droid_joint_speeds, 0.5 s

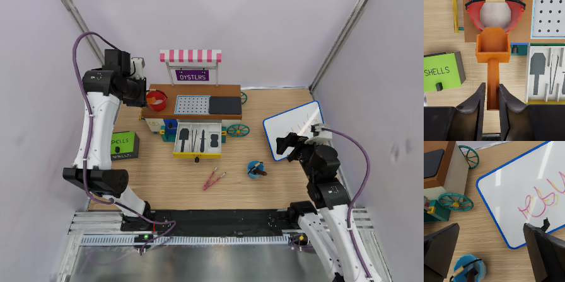R joints 7 28 32 -18 2 17, 253 -274 225, 97 7 -24, 0 -96 -27, 87. L joints -4 97 120 -75 -2 -1, 377 281 315, 61 -2 -79, -4 -100 -1, 15. Camera -116 13 863, 51 2 -86, -1 -100 -2

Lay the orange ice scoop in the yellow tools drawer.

[0.00, 0.00, 0.00, 0.00, 0.00, 0.00, 0.00, 0.00, 0.00, 0.01, 0.00, 0.00, 0.00, 0.93]
